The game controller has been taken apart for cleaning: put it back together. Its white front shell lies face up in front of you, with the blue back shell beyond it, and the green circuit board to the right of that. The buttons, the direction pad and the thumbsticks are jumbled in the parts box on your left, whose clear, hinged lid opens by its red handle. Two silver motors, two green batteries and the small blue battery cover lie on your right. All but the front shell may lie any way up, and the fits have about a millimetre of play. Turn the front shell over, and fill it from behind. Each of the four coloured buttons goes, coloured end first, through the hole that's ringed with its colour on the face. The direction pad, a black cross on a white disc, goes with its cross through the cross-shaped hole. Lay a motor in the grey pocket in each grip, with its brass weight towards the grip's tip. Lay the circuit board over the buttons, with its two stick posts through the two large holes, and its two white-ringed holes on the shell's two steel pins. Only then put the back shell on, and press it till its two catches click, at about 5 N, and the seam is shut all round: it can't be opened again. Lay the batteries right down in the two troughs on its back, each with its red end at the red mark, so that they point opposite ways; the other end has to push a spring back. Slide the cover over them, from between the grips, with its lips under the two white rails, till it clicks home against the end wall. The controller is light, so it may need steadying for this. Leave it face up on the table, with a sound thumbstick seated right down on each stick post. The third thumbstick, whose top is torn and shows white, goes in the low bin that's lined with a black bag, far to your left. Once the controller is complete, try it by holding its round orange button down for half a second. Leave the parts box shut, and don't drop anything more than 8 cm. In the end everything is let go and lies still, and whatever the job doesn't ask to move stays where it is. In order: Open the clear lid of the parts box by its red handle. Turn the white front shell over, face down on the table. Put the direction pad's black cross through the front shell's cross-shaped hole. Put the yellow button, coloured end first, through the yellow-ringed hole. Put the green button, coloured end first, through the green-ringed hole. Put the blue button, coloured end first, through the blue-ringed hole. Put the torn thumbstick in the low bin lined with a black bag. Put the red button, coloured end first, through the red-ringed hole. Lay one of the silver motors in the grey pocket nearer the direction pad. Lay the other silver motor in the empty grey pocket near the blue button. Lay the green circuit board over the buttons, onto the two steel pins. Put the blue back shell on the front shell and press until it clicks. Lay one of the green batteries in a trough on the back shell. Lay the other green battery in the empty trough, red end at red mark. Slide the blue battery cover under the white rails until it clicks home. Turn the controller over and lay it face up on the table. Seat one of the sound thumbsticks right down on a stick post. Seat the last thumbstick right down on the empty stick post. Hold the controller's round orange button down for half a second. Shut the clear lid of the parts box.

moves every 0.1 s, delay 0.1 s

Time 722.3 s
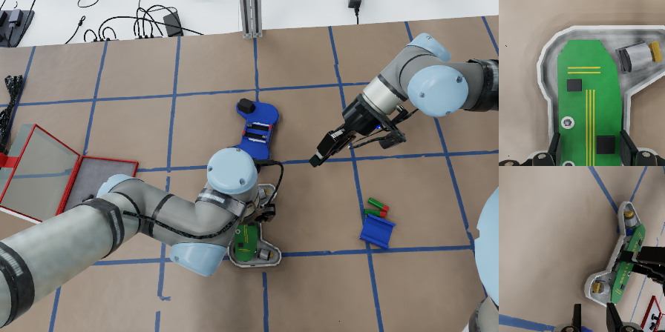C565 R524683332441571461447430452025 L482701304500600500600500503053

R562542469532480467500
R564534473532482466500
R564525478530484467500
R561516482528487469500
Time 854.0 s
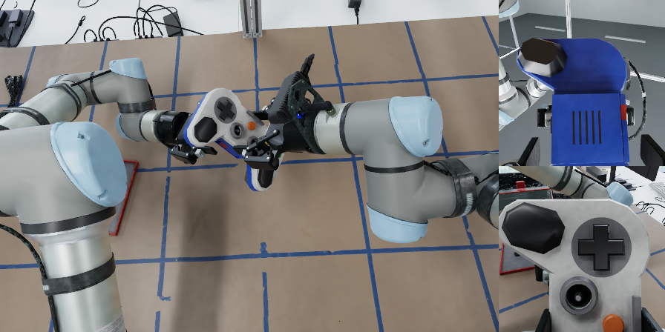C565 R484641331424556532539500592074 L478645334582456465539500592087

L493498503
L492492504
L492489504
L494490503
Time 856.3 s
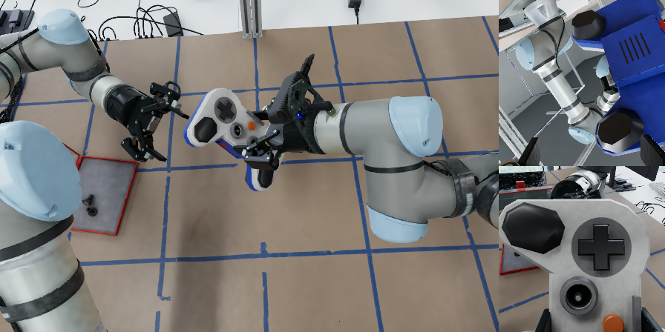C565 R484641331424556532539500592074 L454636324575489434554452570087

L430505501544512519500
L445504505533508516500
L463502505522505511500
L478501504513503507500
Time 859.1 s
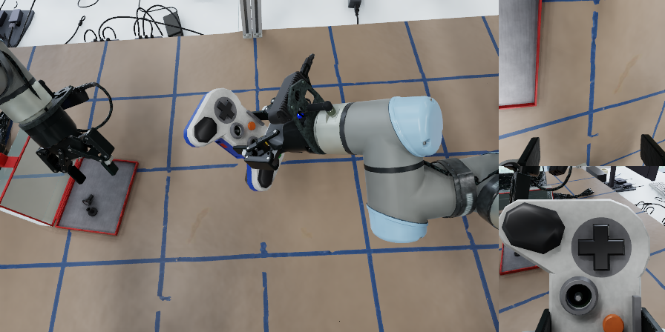C565 R484641331424556532539500592074 L408664318532587463594466502087

L456521493526496523500
L460515493524495522500
L464511492521495520500
L470507492518496517500
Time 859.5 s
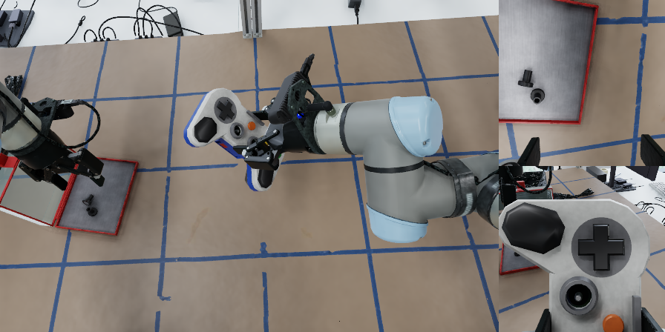C565 R484641331424556532539500592074 L397670317515598484599485500087

L476505493514496514500
L483503494510497510500
L489502495506498506500
L494502497503499503500
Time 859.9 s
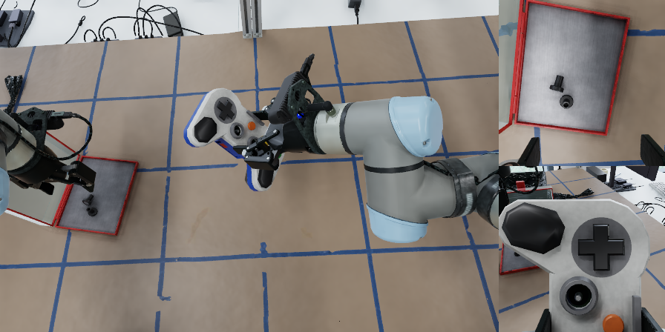C565 R484641331424556532539500592074 L391671316502600498600498502087

L497502498
L499502498
L500502498
L500502498
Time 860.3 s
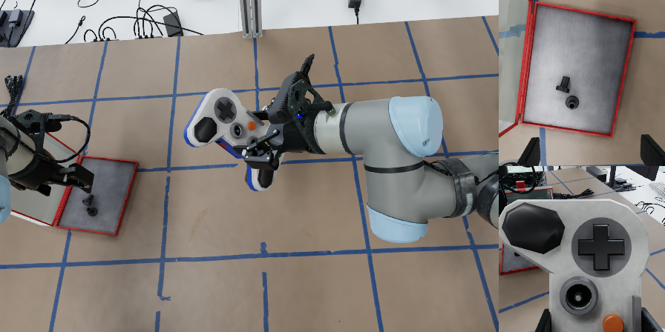C565 R484641331424556532539500592074 L390671315500600500600500503087

hold
hold
hold
hold
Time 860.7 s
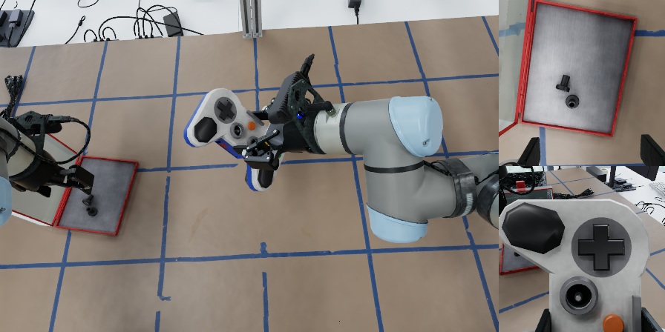C565 R484641331424556532539500592074 L390671315500600499600500503087

hold
R498507501499499497490
R494529503497497490490
R489559503495493479490
R484591500492487467490
R484617492490481456490
R486630480489474449490
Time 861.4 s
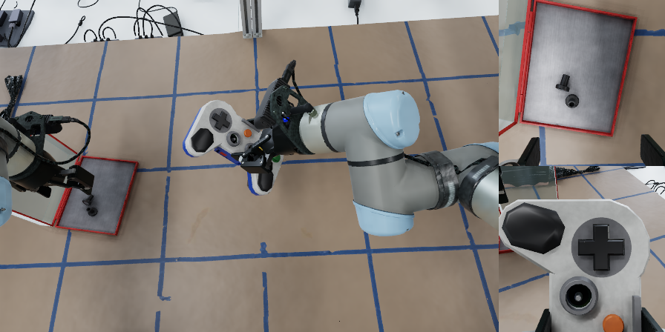C565 R481653332432568526534498594074 L390671315501600499600500503087

R491602481491478459490
R497596473492474460490
R501581472492475464490
R503565475493478470490
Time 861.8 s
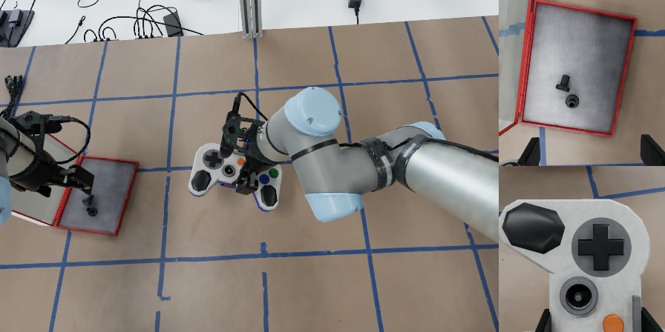C565 R478680328458590509514496599074 L390671315501600499600500503087

R503545481495484478490
R503527488497489487490
R502514494499494493490
R501507497499497497490
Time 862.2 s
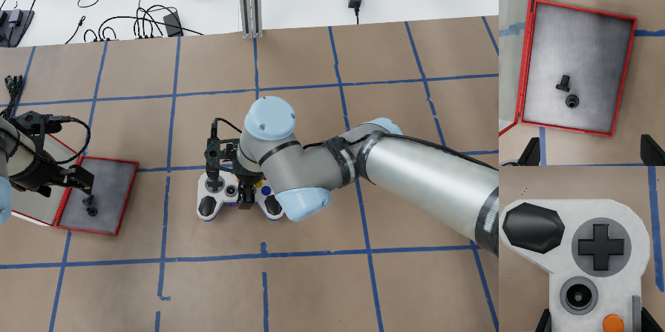C565 R479693323477597500498499600074 L390671315501600499600499503087

R501503499
hold
hold
hold
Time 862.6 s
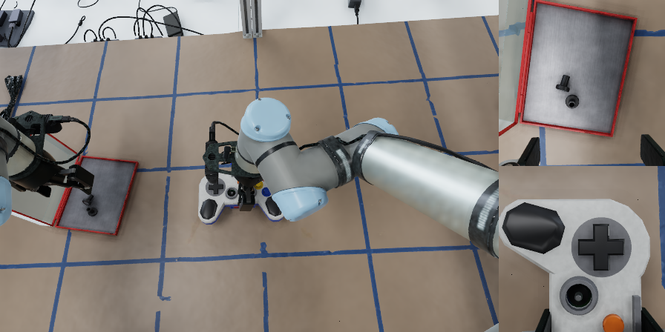C565 R479694322479598499496500600074 L390671315501600499600499503087

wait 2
R500502500
R500503500500500499490
R500505500
R499505501
R499505501
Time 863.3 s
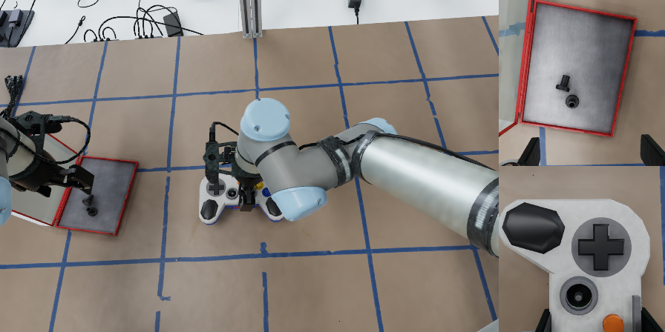C565 R479695322479598499496500600074 L390671315501600499600499503087

R499505501500500499490
R499505501
R499504500
R499504500
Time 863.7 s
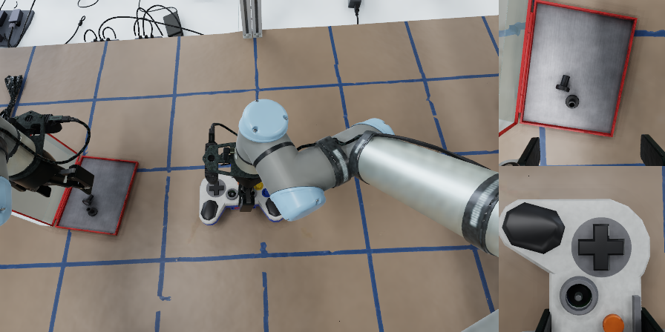C565 R479696322480598499496501600074 L390671315501600499600499503087

R499504500
R499504500
R500504500
R500504500
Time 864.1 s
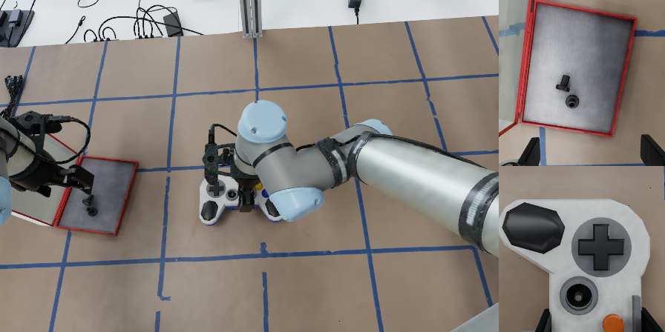C565 R479697322480598499496501600074 L390671315501600499600499503087

R500504500
R500505500
R500505500
R500504499
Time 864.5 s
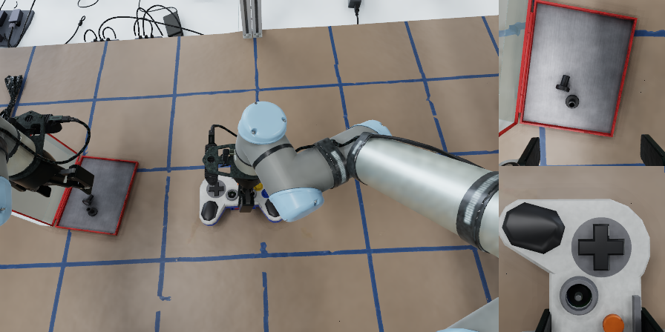C565 R479698322480598499496500600074 L390671315501600499600499503087

R500503499
hold
hold
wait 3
R500500499500501499514
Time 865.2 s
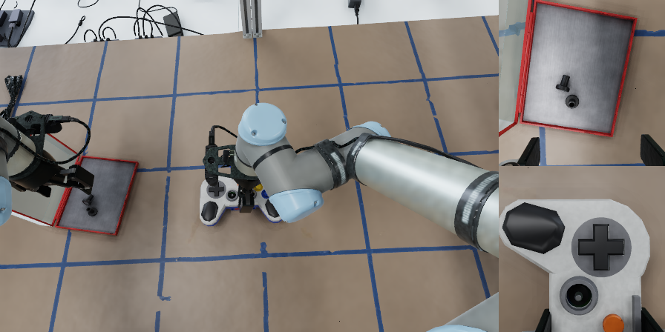C565 R479698322480598499496500600074 L390671315501600499600499503087

R500500500500501499514
R500494500500500499514
R500488500500500500514
R500482500500500500514
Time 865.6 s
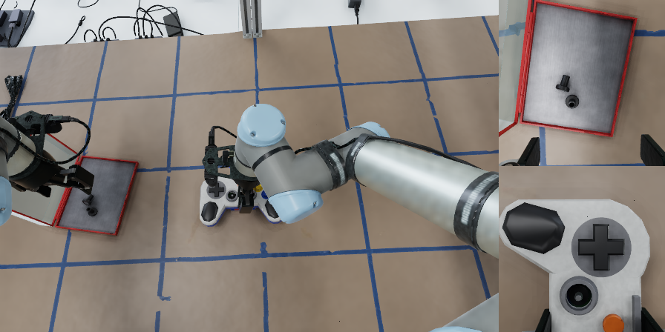C565 R479698322481598499497500600081 L390671315501600499600499503087

R500476501
R500474501
R500479501
R500485501
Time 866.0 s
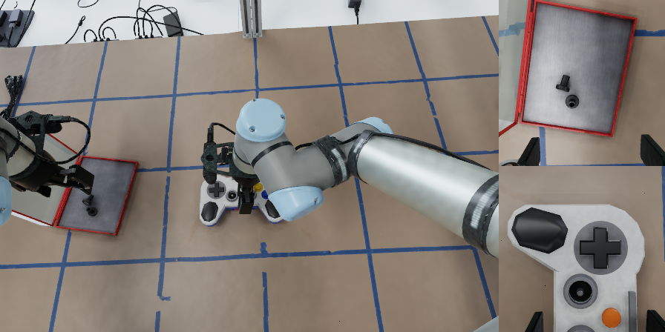C565 R479694322481598499497501600088 L390671315501600499600499503087

R500490501
R500494502
R500496502
R500498501
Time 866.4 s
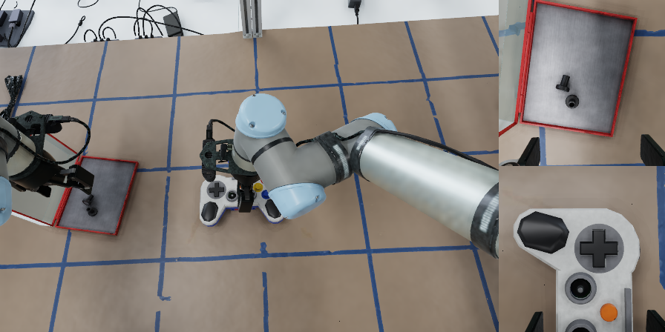C565 R479691322481598499497500600088 L390671315501600499600499503087

hold
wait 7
L496514502
L489546502
L483576500500501500500
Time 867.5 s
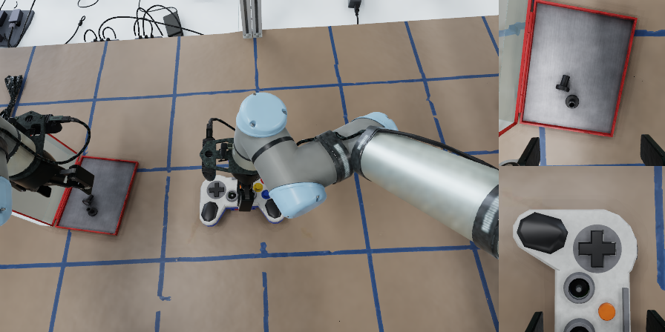C565 R479691322481598499497500600088 L390672315501600499600499503087

L482583497
L486566496
L491544496
L495524497
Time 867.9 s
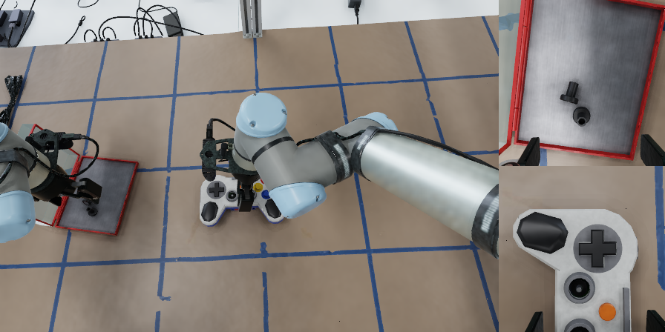C565 R479691322481598499497500600088 L386689315501600499600499502087

L497512498
L498506499
L499503499
L499502499
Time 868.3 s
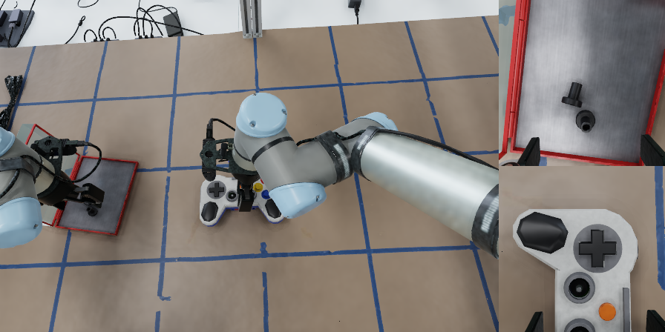C565 R479691322481598499497500600088 L385694314501600499600499502087

hold
hold
hold
hold
L500499500500501500460
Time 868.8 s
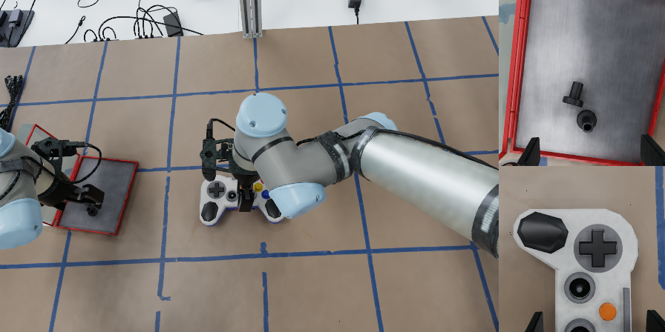C565 R479691322481598499497500600088 L385694314501600499600499502087

L500499500500501500460
L500499500500501500460
L500498501
L500501501501500500460
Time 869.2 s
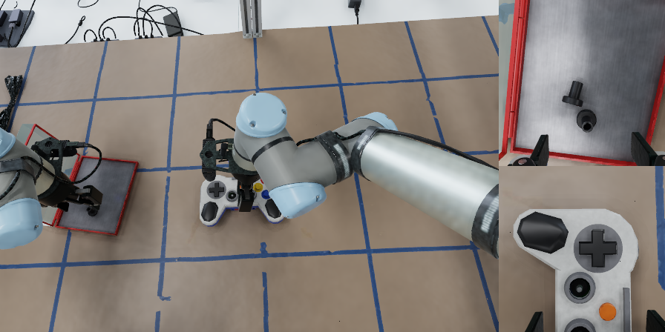C565 R479691322481598499497500600088 L385694314501600499600499501067

L499504501501500500469
L499506501501499500481
L500507500500499500481
L500509500500499500492
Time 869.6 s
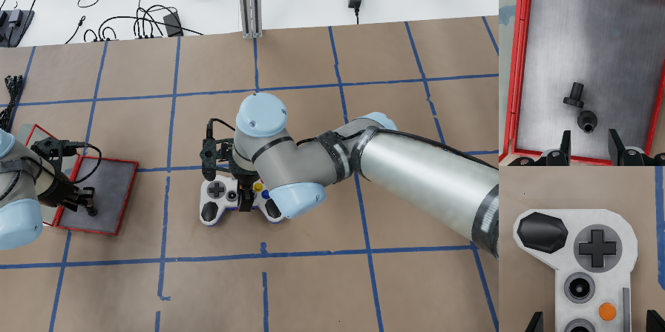C565 R479691322481598499497500600088 L385694314500600500600500501033

L500509500
L500509500
L501508499
L501508499
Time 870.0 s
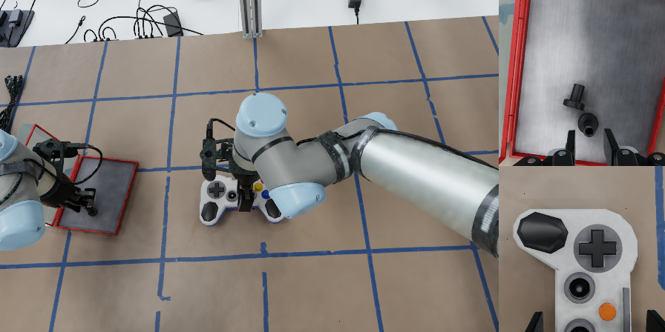C565 R479691322481598499497500600088 L385696314500600500600500502028

L501508499
L501507499
L501507499
L500506499
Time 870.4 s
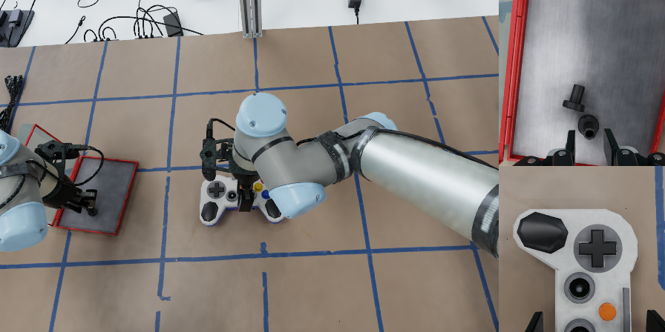C565 R479691322481598499497500600088 L385697314500600500600500502028

L500506499
L500506500
L500506500
L501506500
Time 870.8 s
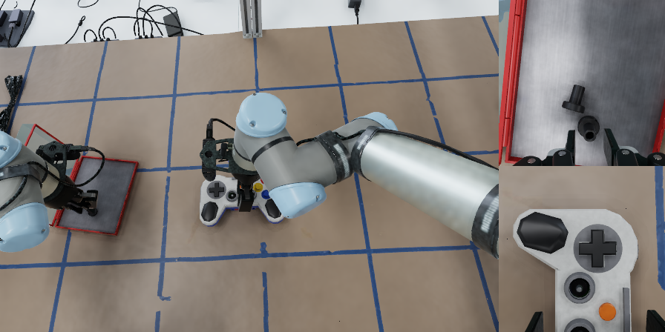C565 R479691322481598499497500600088 L385699314500600500600500502028

L501506499
L501506499
L501506499
L501505499
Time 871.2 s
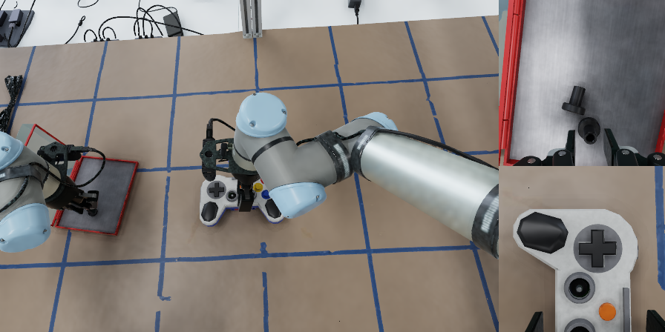C565 R479691322481598499497500600088 L385700314500600500600500502028

L501504499
L501503499
L500503499
L500502500
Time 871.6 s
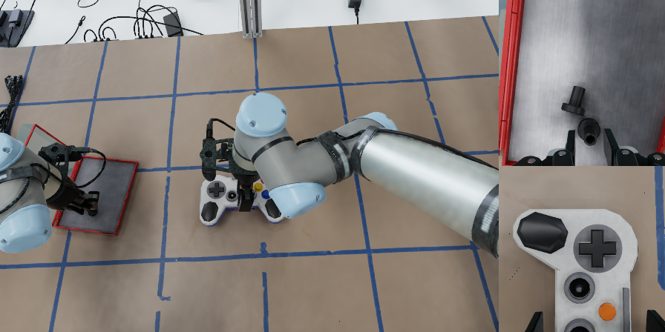C565 R479691322481598499497500600088 L385700314500600500600500502028

hold
hold
hold
L500500500500500500471
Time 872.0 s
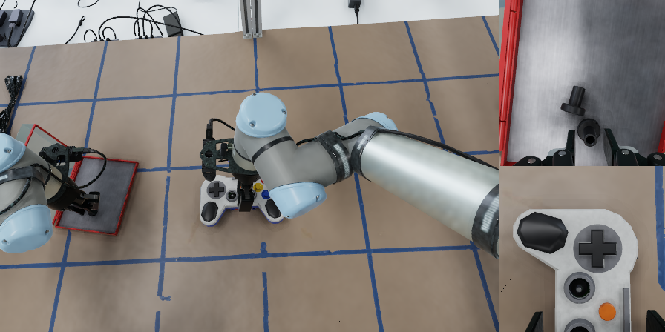C565 R479691322481598499497500600088 L385701314500600500600500502028

L500499500500501500471
L500499500500501500471
hold
L500499500500500500484
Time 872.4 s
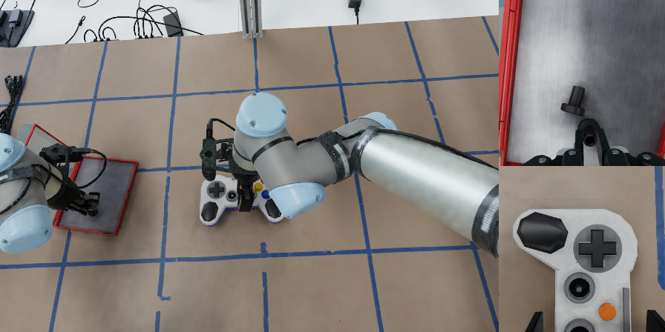C565 R479691322481598499497500600088 L385701314500600500600500502013

L500499500500500500489
L500499500500500500489
L500499501500500500489
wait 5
R500494500
R500488500
R500485500
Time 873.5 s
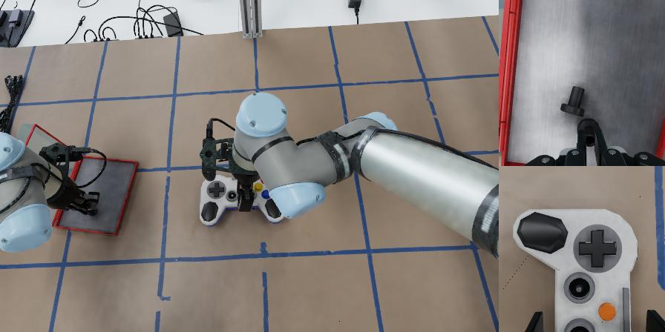C565 R479691322481598499497500600088 L385701314500600500600500501011

R500487500
R499491500
R499495500
R499498500
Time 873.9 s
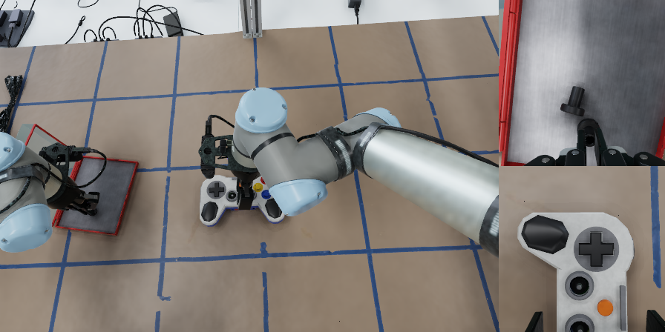C565 R479688322481598499497500600088 L385701314500600500600500501011

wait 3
R500500500498501500500
R499501498495505502500
R498502496490510504500
R497504494484518506500
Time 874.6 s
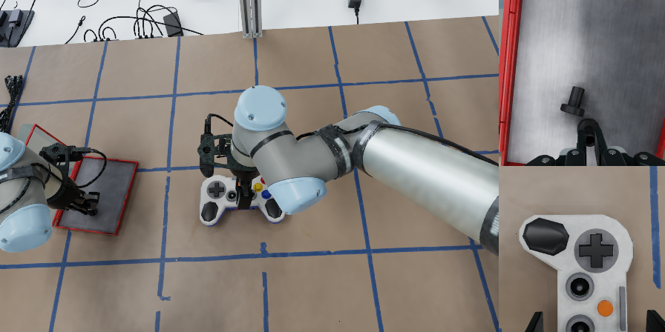C565 R479687322480598498498502600088 L385701314501600500600499501011

R495504492478525507500
R493502491471533509500
R491498492465539509500
R490492493458545509500
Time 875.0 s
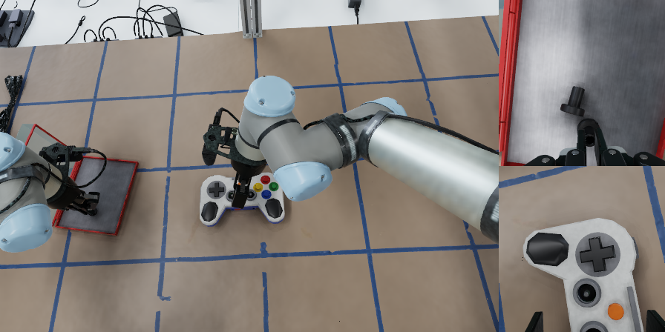C565 R478687320473595486516519597088 L385701314501600500600499501011

R488486497453550509500
R488478503448554508500
R487471510444556507500
R488464519441557506500
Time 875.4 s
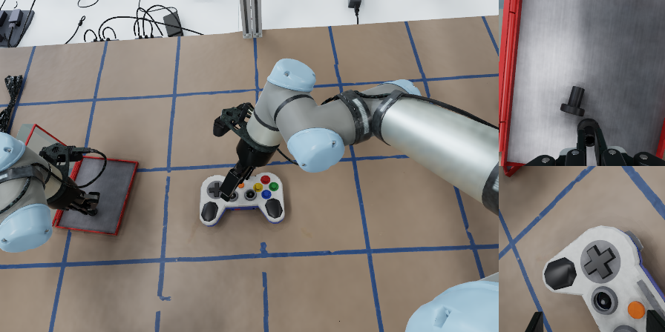C565 R475684319456583466548553569088 L385701314501600500600499501011

R490458528439557505500
R493455537438555505500
R497453545438552505500
R501454551440548505500
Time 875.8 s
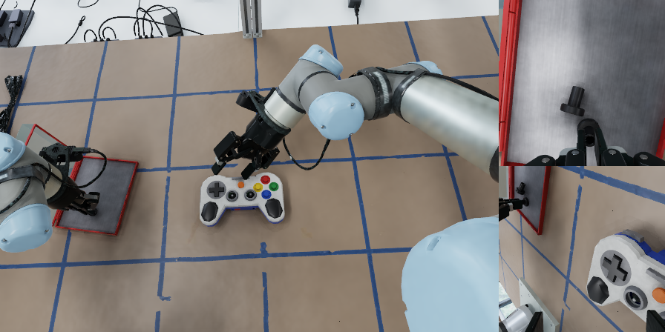C565 R472675324434561456565576508088 L385701314501600500600499501011

R505457555443544505500
R508461555449538504500
R510467551455532504500
R510474544463526504500
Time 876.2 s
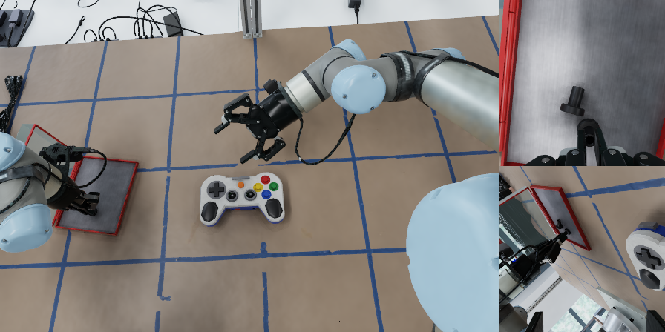C565 R472664336416538461554567449088 L385701314501600500600499501011

R508482533473518503500
R506489522483512502500
R504495513490507501500
R502498507495504501500
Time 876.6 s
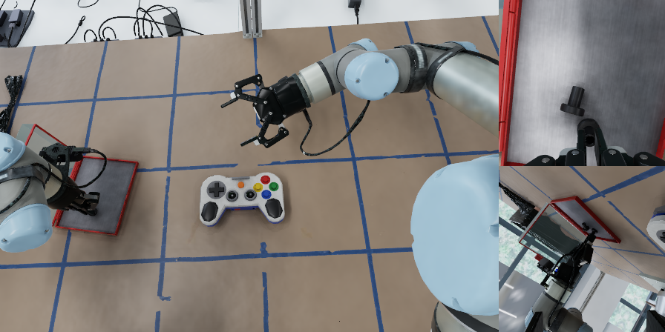C565 R474658345409526468541553426088 L385701314501600500600499501011

R501500504
R501501502
R501502501
R501502500
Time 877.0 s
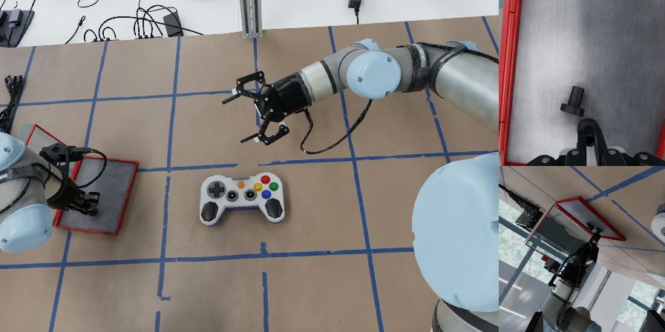C565 R474658346408525470539551423088 L385701314501600500600499501011

R501502500
hold
hold
hold
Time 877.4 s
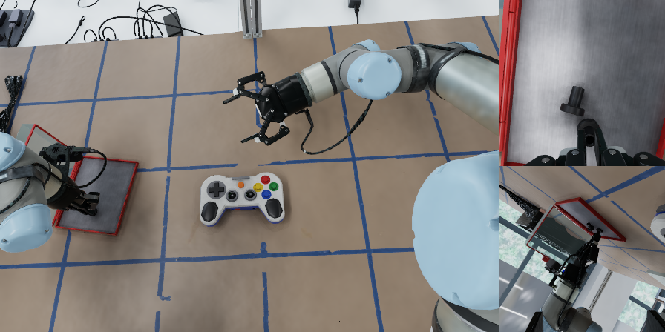C565 R475658346408525470539550423088 L385701314501600500600499501011

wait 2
L500494500
L500488500
L500482500
L499478501
L499478501
L499483501
